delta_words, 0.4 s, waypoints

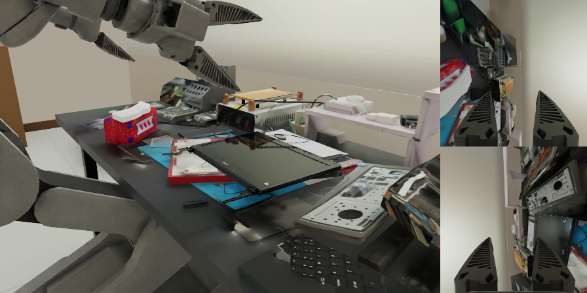R 44 60 658, 77 34 54, -29 94 -18, 119. L -245 53 1069, 77 33 54, 28 -94 19, 119. Camera 356, 0 34 94, 100 0 0

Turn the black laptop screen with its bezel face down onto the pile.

R left 6 down 28 away 1 cw 2 tipright 1 close 14 L right 18 down 15 near 23 tipaway 9 cw 5 tipleft 9 close 10
